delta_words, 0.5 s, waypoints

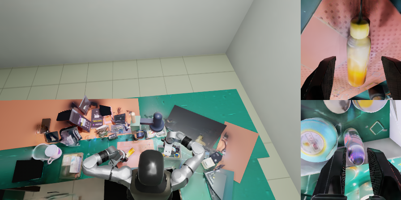R 136 1139 322, -10 99 -10, -98 -8 20, 21. L -160 1142 251, 14 98 14, -71 1 70, 50. Camera 1199, 2 85 53, 100 -2 0

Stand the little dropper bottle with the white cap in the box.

R right 2 down 4 near 2 tipnear 1 close 11 L right 0 open 1
